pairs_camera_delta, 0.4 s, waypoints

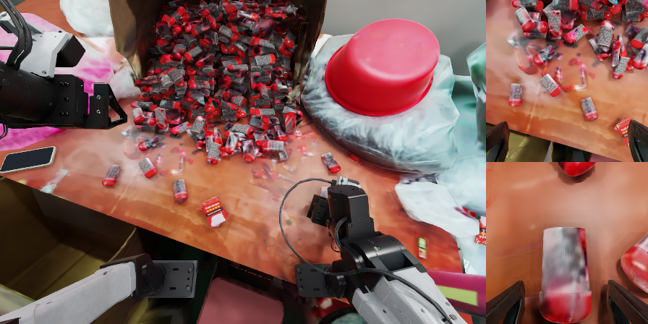R 247 124 539, 19 -15 97, 95 27 -15, 68. L -267 -81 324, 1 0 100, 100 1 -1, 98. Camera 555, 0 -45 -89

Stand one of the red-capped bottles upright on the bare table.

R: position x=-1 y=+0 z=+1 rotation rx=-0.3 ry=-0.7 rz=-0.6 grip=-1
